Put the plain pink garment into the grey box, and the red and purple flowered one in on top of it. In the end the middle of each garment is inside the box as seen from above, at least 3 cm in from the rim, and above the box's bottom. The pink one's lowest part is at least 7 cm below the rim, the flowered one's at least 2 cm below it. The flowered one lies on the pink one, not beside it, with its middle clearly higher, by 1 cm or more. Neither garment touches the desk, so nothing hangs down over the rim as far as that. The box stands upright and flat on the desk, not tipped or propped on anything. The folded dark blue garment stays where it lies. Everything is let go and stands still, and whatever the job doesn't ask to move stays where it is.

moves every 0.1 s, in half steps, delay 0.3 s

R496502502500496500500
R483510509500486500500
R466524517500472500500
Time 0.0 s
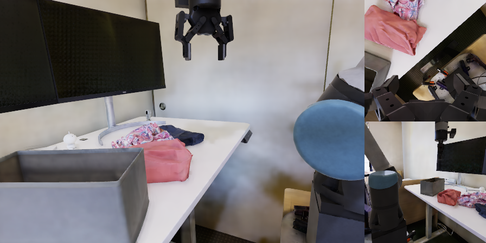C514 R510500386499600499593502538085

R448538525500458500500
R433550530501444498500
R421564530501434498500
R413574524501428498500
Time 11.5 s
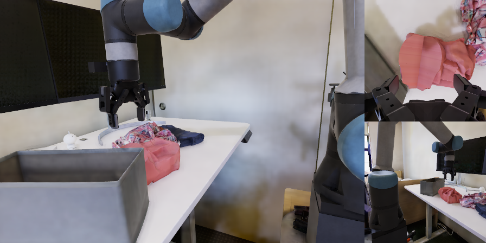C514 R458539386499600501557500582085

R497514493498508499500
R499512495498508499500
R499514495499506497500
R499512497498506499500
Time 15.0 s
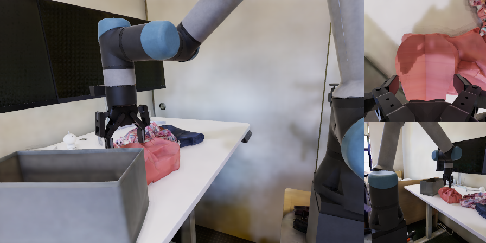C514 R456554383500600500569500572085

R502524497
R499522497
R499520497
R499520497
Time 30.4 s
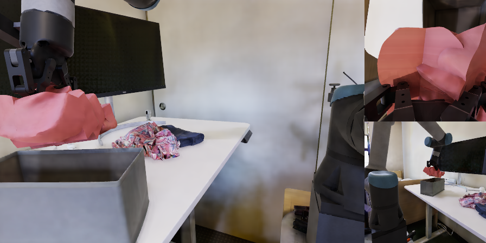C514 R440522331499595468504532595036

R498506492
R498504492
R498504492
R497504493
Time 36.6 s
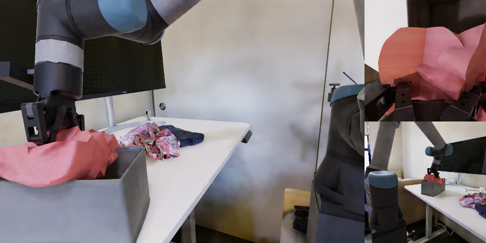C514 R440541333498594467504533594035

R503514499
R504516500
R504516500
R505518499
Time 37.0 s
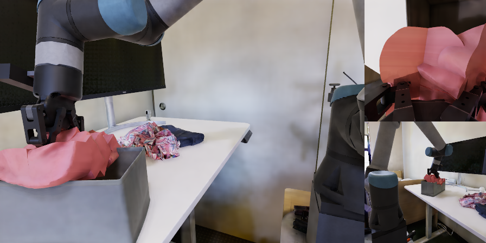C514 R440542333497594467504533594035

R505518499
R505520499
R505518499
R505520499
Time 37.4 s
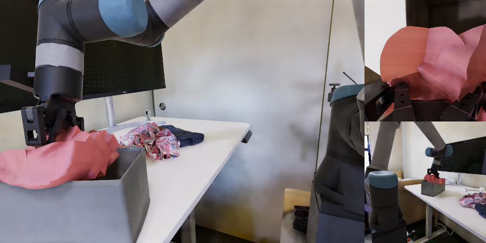C514 R439543333497594467504533594035

R507520500
R507522500
R507522500
R507524500
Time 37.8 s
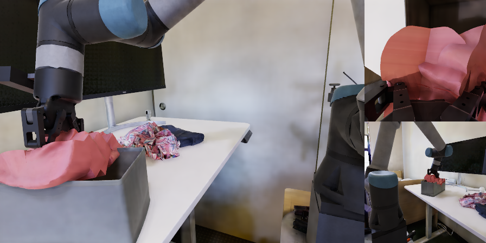C514 R439543333497594467504533594035

R507524500
R507522500
R507522500
R507522500
R507522500
R507522500
R507522500
R507522500
R508520498
R508522498
R508518498
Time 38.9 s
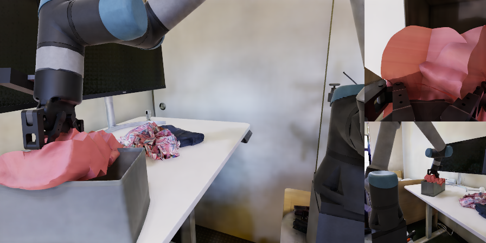C514 R439543333497594467504534594035

R510520499
R510520499
R510516499
R508522498
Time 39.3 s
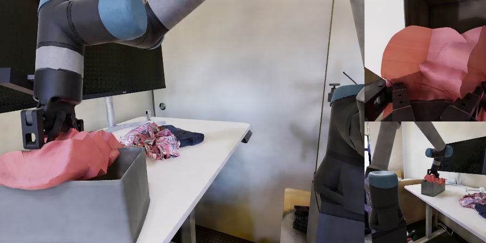C514 R439544333497594467504534594035

R507516500
R508520498
R508514498
R510518499
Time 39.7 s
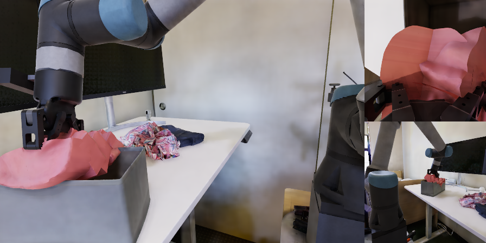C514 R439544333497594467504534594036

R508514498
R508516498
R508516498
R508514498
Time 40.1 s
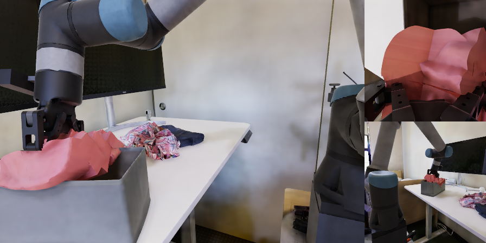C514 R439544334497594467504534594036

R508516498
R508516498
R508516498
R508504498
R508492498
R508492498
R505496499
R503496499499500497466
R503496499498500499466
R503498499498500499466
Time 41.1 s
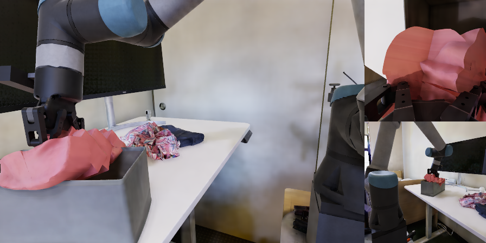C514 R440543333498594467504534594034

hold
hold
hold
hold
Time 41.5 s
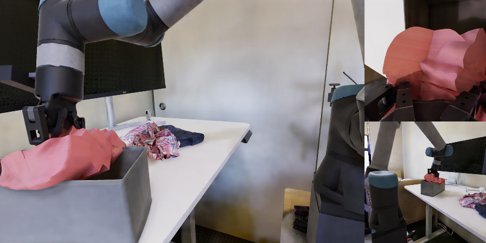C514 R440542334498594466504534594034

R500488500504500500490
R500480500507500500490
R500468500515500498490
R498464499520500498490
R497468498518500501490
R497468498517500503490
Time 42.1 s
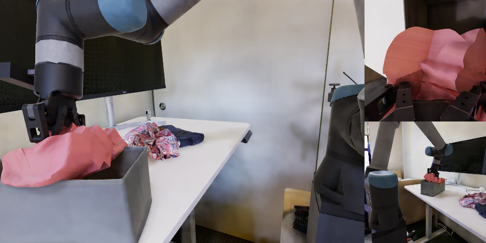C514 R441540334499595470505530595034

R497464498515500502490
R495458497519500500490
R495470497511500502490
R496468495512498503490
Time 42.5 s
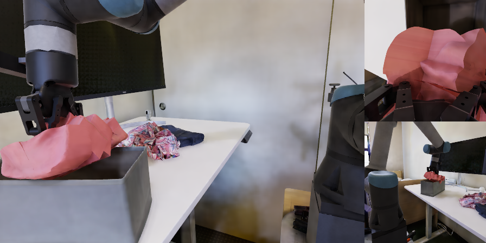C514 R441536334500598481505519598033

R498466496513498501490
R497456498519498500490
R496458500516500500490
R496456500515500502490
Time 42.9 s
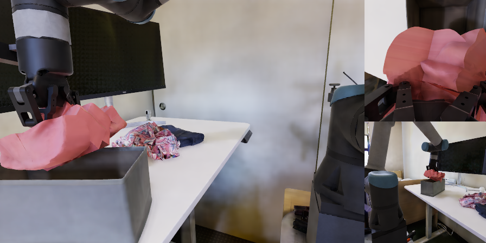C514 R441531334501599490505510599033

R496462500511500504490
R497474498507500504490
R497486498
R496490495
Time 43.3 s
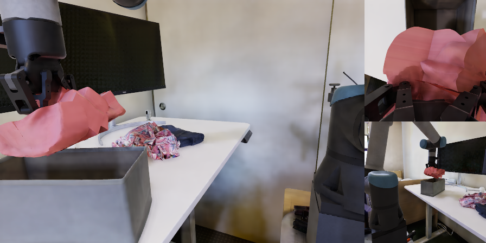C514 R441526335501600499505501600033

R496490495
R498492496
R499494497
R498496499
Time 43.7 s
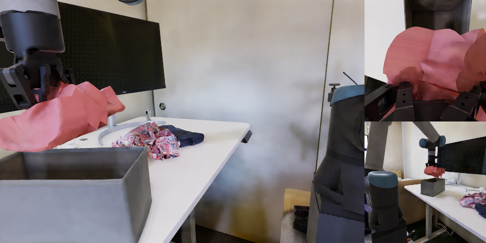C514 R440524335500600500505500600033

hold
hold
hold
hold
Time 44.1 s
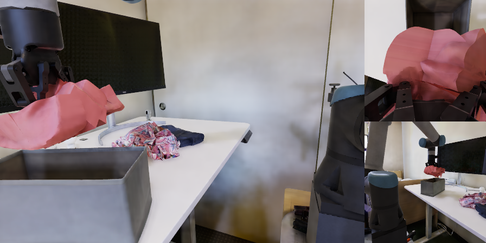C514 R440524335500600500505500600033

R503498511500502500490
R507498523499506502490
R511498532501508503490
R514500532500508504490
R514500532501508503490
R513500533500508504490
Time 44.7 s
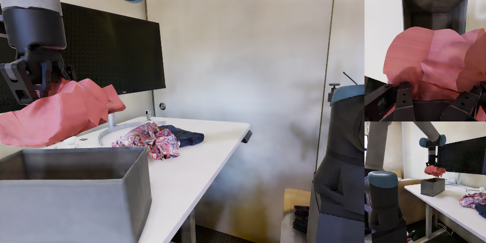C514 R441523338499600500508500600033

R509502524
R509502524501506503490
R511504525501508503490
R513502533501510503490
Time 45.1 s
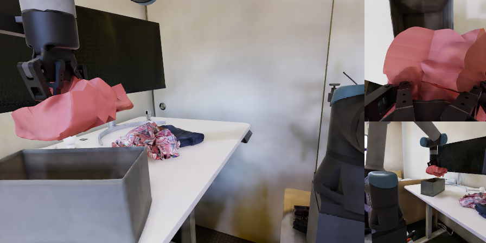C514 R443523343496600500512500599033

R514504534500510504490
R514502534500510504490
R514504534501512505490
R511502532502510504490
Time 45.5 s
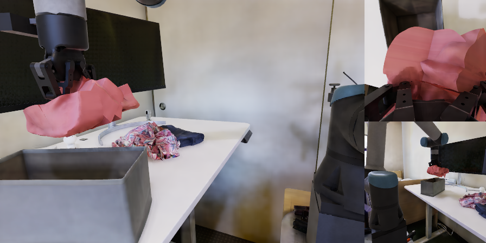C514 R444523348494600501517500599033

R511504532502510504490
R513504533501510503490
R514504534501512503490
R514504534502512504490
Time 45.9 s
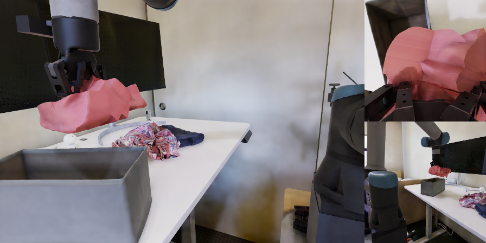C514 R446523353491600502522500597033

R513504533501510505490
R514504534501510505490
R514504532500510504490
R514506532502512504490
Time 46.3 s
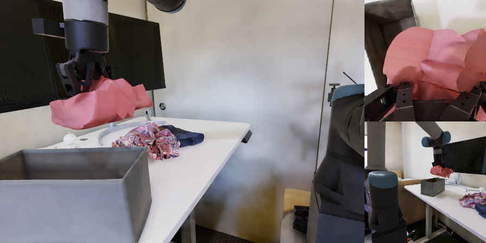C514 R448523359488599504529500596033

R512508531502510504490
R513508533502510504490
R513508533502510504490
R514508534502512504490
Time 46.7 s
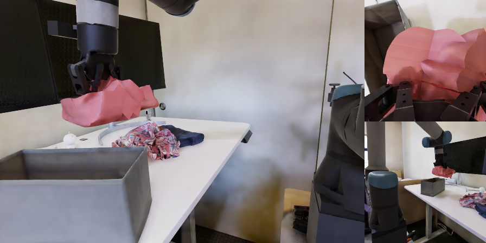C514 R450523364485599506535500594033

R515510533502512504490
R513508529501510503490
R512512526501510503490
R511516528502510504490
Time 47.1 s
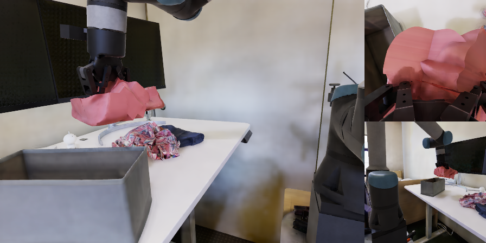C514 R452524370483598508541500591033

R513522529502512504490
R513520529502512504490
R513520529502512504490
R513520529502512504490
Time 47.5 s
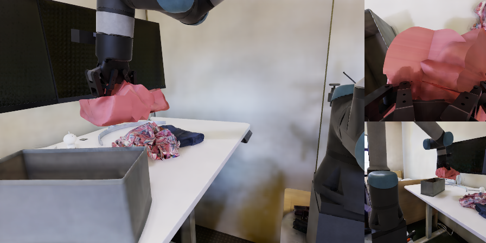C514 R453526374481598510546500589033

R510516522502508504490
R509520520502508504490
R509526517502510504490
R509534520503512502490
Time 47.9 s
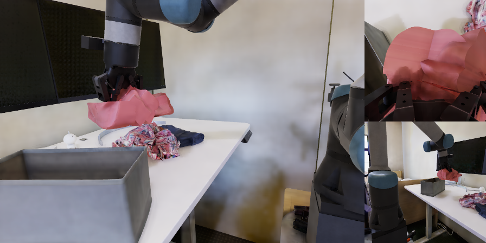C514 R455529379479597513552500585033

R509534520502512501490
R509534520503510502490
R509534520502510504490
R508538514502508501490
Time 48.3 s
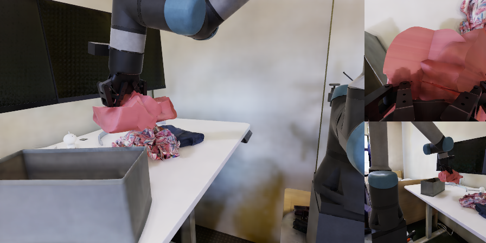C514 R456533382477596516557500582033

R507540511
R508542507
R508542507
R508542507
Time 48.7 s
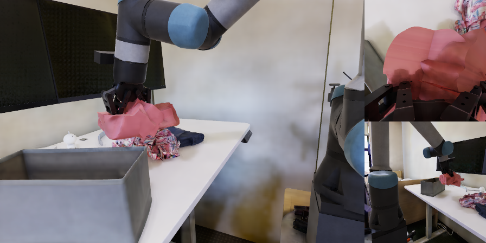C514 R456538384476595518561500579033

R506540506
R506530506
R505530503
R503534502
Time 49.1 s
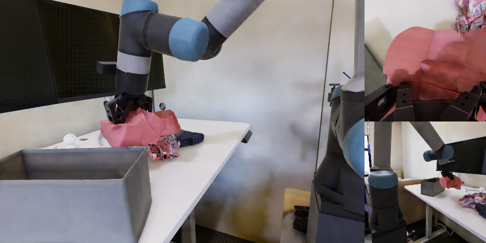C514 R457544385476595518561500579033

R504542500
R504542500
R505540499
R504536500
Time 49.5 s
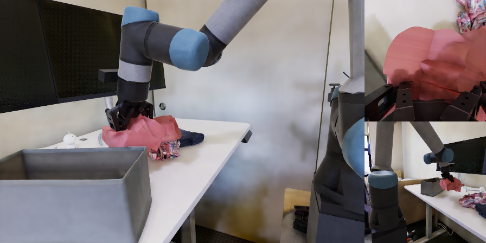C514 R457549386476595518561500579033

R504526500
R504524500
R505526499
R505530499
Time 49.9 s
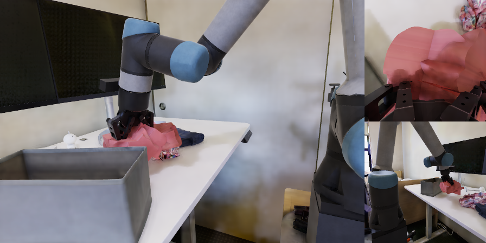C514 R457554386476595518561500579033

R505528499
R503524499
R505522499
R505522499
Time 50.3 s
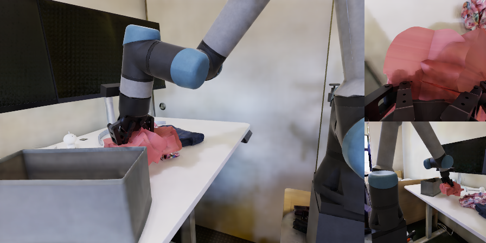C514 R457557386476595518561500579033

R505520499
R503520499
R503516499
R505516499
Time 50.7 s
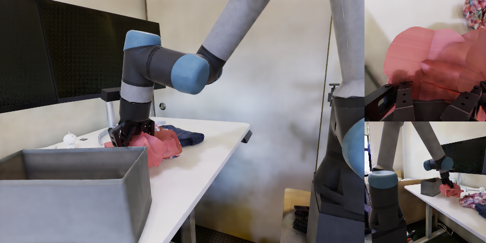C514 R457559386476595518561500579033

R505514499
R505516499
R503516499
R505514499
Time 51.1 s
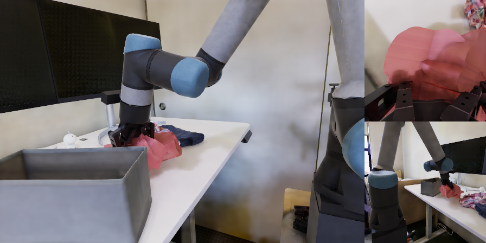C514 R457561386476595518561500579033

R505514499
R505512499
R503512499
R503512499
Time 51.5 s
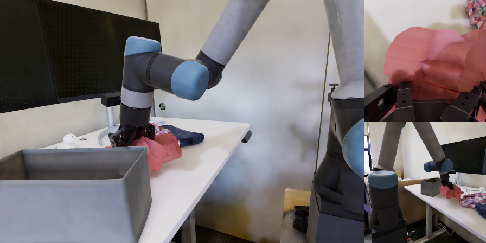C514 R457562386477595518561500579033

R504514500
R505514499
R505514499
R504514498
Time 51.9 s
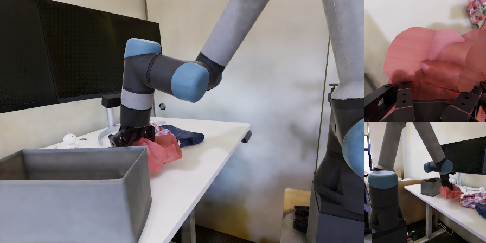C514 R457563386477595518561500579033

R503512499
R505512499
R505510499
R505508499
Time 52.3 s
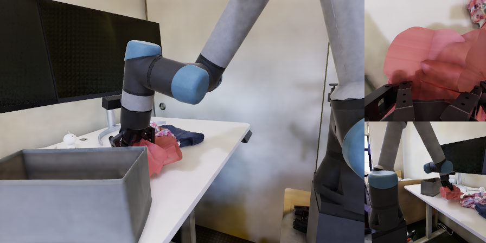C514 R457564386476595518561500579033

R503508499
R503508499
R503506499
hold
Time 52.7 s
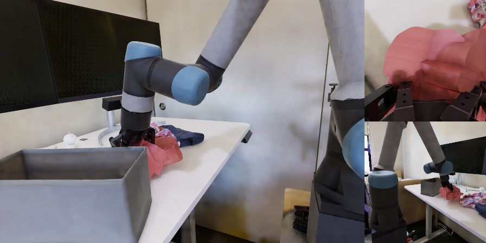C514 R457565386477596518561500579033

hold
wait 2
R502500501500500500532
R502500501500500500532
R500500500500500500532
